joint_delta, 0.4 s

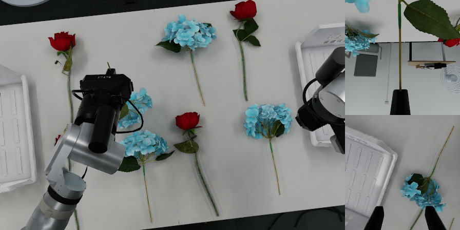R joints -42 -78 37 -101 -71 85 103, 306 -395 211, -13 -14 -98, -36 93 -9, 59. L joints -29 21 -23 -110 -7 60 -128, 470 117 238, 80 -12 -59, 11 99 -5, 0. Camera 231 -16 962, 16 -2 -99, -11 -99 0

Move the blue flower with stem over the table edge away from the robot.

R500500500500500500500501 L464530517434577593535500
